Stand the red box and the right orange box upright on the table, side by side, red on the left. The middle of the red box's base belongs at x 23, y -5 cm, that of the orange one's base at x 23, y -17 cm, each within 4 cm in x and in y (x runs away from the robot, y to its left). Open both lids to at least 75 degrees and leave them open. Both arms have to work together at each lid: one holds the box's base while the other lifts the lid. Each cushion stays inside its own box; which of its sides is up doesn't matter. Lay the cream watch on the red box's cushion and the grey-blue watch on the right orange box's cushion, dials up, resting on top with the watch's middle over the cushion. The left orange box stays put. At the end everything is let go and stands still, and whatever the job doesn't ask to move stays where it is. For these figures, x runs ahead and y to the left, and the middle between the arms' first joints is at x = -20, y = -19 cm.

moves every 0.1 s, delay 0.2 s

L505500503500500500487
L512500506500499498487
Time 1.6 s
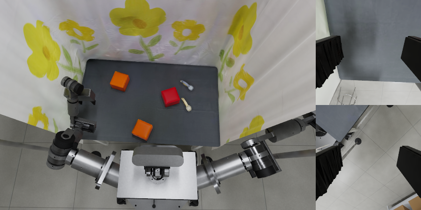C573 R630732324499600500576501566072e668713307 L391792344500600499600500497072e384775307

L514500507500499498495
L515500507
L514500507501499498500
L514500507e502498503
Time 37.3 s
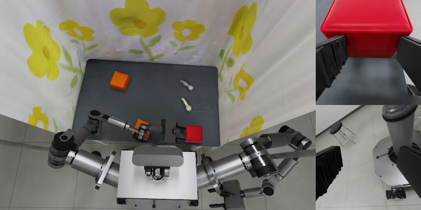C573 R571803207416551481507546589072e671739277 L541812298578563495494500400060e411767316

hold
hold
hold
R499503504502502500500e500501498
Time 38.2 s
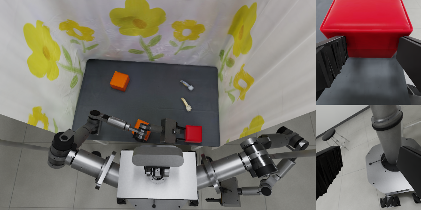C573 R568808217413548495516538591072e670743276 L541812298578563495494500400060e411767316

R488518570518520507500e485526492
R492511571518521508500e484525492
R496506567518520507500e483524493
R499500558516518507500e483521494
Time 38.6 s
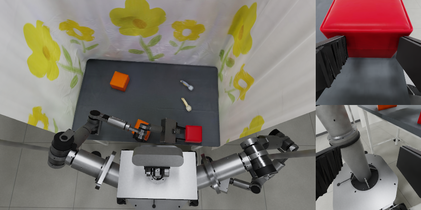C573 R563817247413536533541517590072e664753273 L541812298578563495494500400060e411767316

R503497547514515506500e485517495
R503496533510511504500e489513496
R501497519506507503500e493507497
R500499507502503501500e497503499
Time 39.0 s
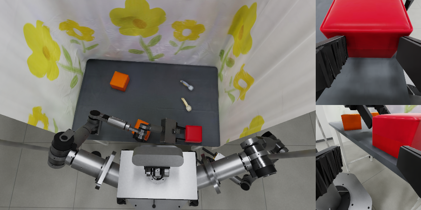C573 R564817271423518561562502578072e657762270 L541812298578563495494500400060e411767316

hold
hold
hold
hold
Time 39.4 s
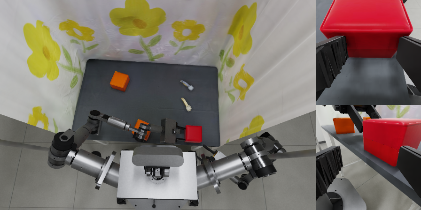C573 R564817274426515565566500575072e656763270 L541812298578563495494500400060e412766316

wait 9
L500499500e500497503
L501499499500500499500e501491510
L501500499e504484517
Le505479520
L499501501e505480518
L499502501e503486512
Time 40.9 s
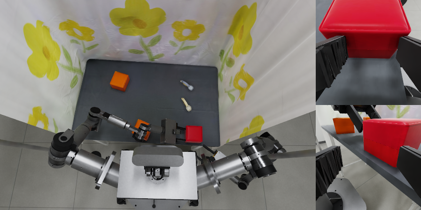C573 R564817274426515565566500575072e656763270 L541812297579562495495499400060e413763320

Le501494505
hold
hold
hold
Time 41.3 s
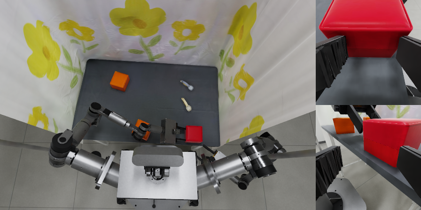C573 R564817274426515565566500575072e655764269 L541813298579562495494500400060e414758324

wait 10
R499505516501505500500e498502498
R499513547501514500500e494507493
R500512551500516501500e494507492
R501505525500508501500e496504496
R500501504
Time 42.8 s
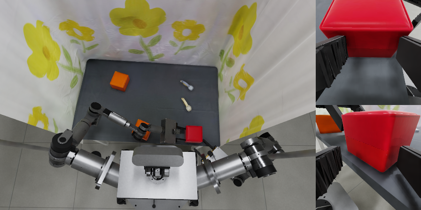C573 R564820287435514574575499566072e654765268 L541813298579562495494500400059e414758324

hold
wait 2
R500500501500500500495
R500500501500500500495
R500500500500500500495
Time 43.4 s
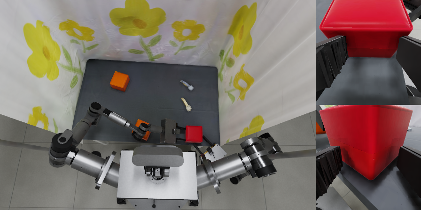C573 R564821290438514577578500563071e654766267 L541813298579562495494500400059e414758324

R500500500500500500495
R500500500500500500495
R500500500500500500495
R500500500500500500495
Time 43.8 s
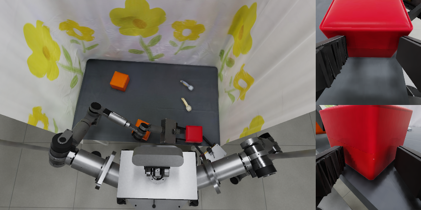C573 R564821290438514577578500563063e654766267 L541813298579562495494500400059e414758324

R500500500500500500495
R500500500500500500495
R500500500500500500495
R500500500500500500495
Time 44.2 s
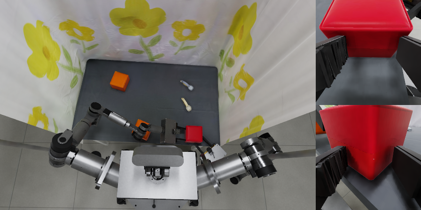C573 R564821290438514577578500563058e654766267 L541813298579562495494500400059e414758324

R500500500500500500495
R500500500500500500495
R500500500500500500495
R500500500500500500495
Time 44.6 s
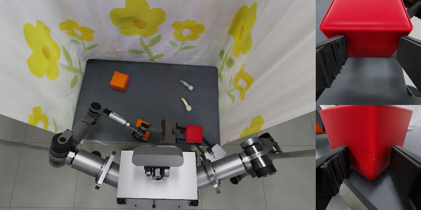C573 R564821290438514577578500563051e654766267 L541813298579562495494500400059e414758324

R500500500500500500495
R500500500500500500495
R500500500500500500495
R500500500500500500495
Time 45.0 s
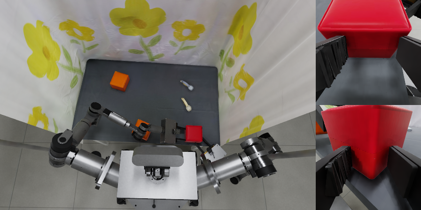C573 R564821290438514577578500563046e654766267 L541813298579562495494500400059e414758324

R500500500500500500495
R500500500500500500509
hold
hold
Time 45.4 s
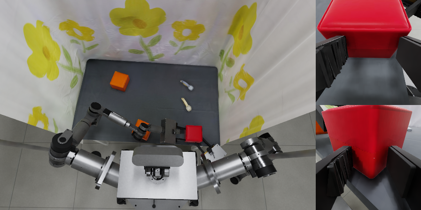C573 R564821290438514577578500563044e654766267 L541813298579562495494500400059e414758324

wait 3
L501500501
L502500500
L503496499500501501500
L503492501500500502500
L504489501500500503500
L504490500
